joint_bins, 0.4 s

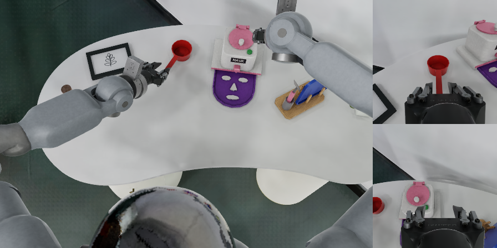R joints 25 46 -66 91 137 -29 61, 659 -233 236, 56 -6 -83, -11 -99 1, 59. L joints 10 -46 55 -87 -80 19 -20, 653 78 74, 69 -38 -62, -48 -88 0, 34. Camera 2 -20 1143, 39 2 -92, 4 -100 0

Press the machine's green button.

done
